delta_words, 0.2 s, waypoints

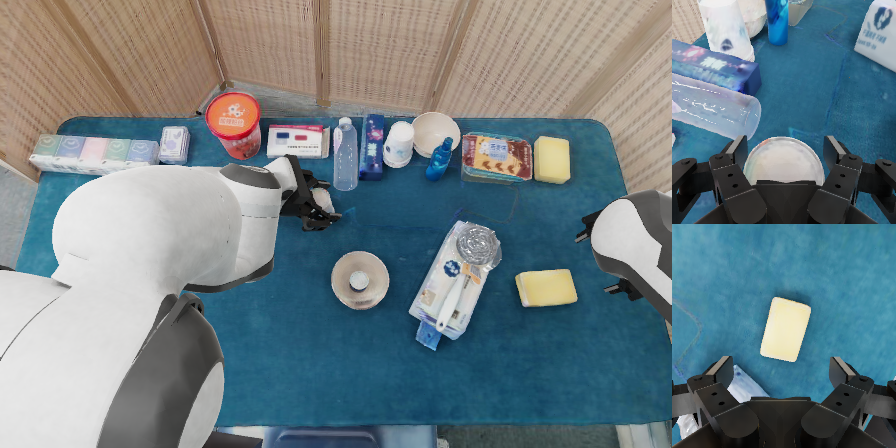R 455 662 184, 0 100 0, 32 -1 -95, 85. L -6 793 358, 72 65 24, 32 -1 -95, 68. Camera 854, 1 93 36, 100 -1 0

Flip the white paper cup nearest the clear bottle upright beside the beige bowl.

R right 0 open 1 L right 1 up 1 away 2 tipaway 0 close 21
